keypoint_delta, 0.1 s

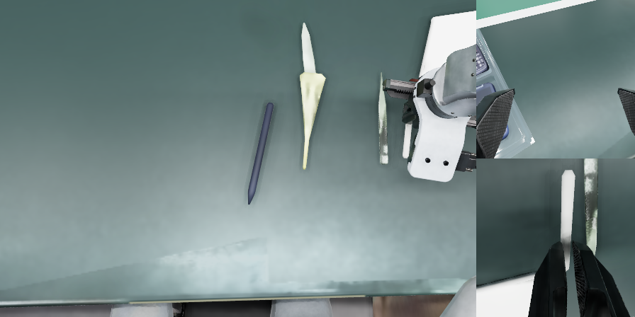R 238 670 148, -3 100 1, -99 -3 14, 6. L -285 527 12, 29 59 76, 94 -2 -35, 82. Camera 707, 3 99 14, 100 -3 0

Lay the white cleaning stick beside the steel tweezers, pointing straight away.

R510509498500499499512500492 L500500500500500500500500500
